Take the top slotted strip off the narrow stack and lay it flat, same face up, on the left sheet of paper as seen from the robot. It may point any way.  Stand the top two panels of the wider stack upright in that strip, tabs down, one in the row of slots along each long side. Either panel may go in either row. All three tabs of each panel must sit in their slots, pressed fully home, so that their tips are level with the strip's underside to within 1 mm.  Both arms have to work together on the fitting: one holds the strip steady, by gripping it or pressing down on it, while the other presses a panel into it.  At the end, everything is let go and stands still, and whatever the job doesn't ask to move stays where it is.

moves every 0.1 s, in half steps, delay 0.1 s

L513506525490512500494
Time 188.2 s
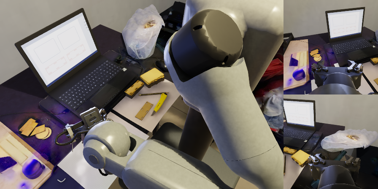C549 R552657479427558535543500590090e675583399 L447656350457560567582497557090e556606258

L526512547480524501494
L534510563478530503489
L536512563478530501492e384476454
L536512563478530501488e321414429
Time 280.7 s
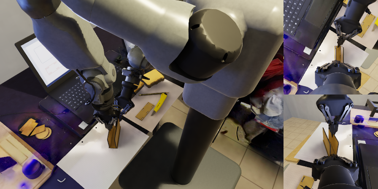C549 R472700369466563430410500544000e545592478 L467686352504600496600496494003e446524341

R502506504 L502502502
R502504504 L502502502
R502504504 L500502504
R502506504 L500502504
R502506504 L500502504
R502504504 L502502502
R502504504 L502502502
R502506504 L500502504
R502506504
R502504504 L500500504
R502504504 L500500504500500500514
R502506504 L500500504500500500513
R502506504 L500500504500498500511
R502504504 L501500514
R502504504 L499500516
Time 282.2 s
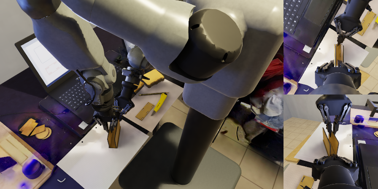C549 R472700369466563430410500544000e545592478 L467686350504600494600496495014e446524341

R502504504 L501498516
R502504504 L501498516
R502500506 L501486516
R502494508 L501472518
R501486516 L501448518
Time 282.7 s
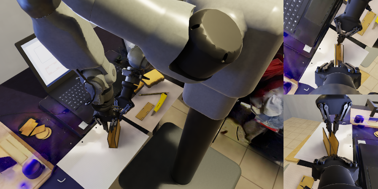C549 R473699370466563430410500544000e545591478 L467683350503600493600496495014e448521339

R501478520 L501430516
R497476516 L499440516
R495460518 L501440516
R497450528 L503432514
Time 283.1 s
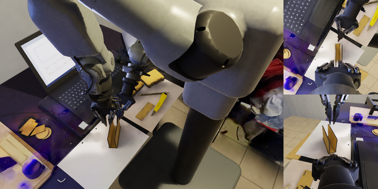C549 R474698375467565431410501544000e548588481 L467672350504600493600496495014e453511335

R493450534 L501452518
R491458528 L499482516
R493464518 L501498514
R494466512 L501498514e509490520
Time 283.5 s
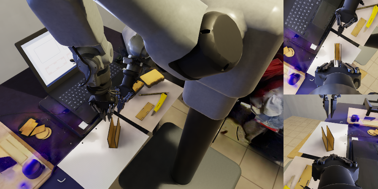C549 R474693382467565432410501544000e551584484 L467666350504600494600496495014e457505332

R494470508 L501498514e511490522
R494472504 L501498514
R494474502 L501498516
R494474500 L501498516
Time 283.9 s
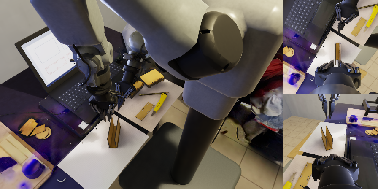C549 R475691385466565432410501545000e553582486 L467666350503600493600496495014e458505334

R494476500 L501498516
R494474500 L501498516
R494476498 L501498516e508494512
R492480494 L501498516e508494512
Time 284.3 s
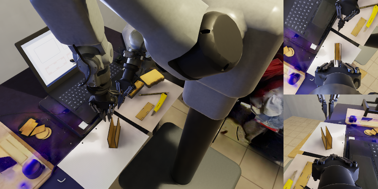C549 R475689387466565432411500545000e554581486 L467666351504600494600496495014e458505335

R494482490 L500498510
R494482490 L500498510
R494482490 L500498510
R494482490 L500498510
R494482490 L500498510
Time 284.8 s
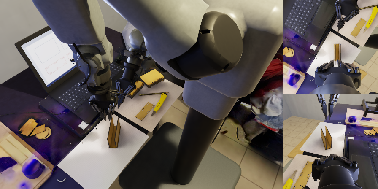C549 R474689386466564431410500545000e554580487 L467666351504600494600496495014e459504336

R494488494 L500498510
R496494496 L500498508
R498496498 L500498506
R498496498 L500500504
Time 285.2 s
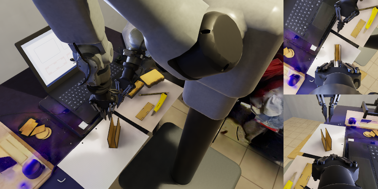C549 R474688386466564431410500544000e554580487 L467666352504600495600496495014e459504336

R498496498
R498496498
R498496498
R500498498
hold
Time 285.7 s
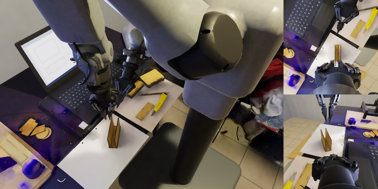C549 R474687386466563431410500544000e554580487 L467666352504600495600496495014e459504336

hold
hold
hold
hold
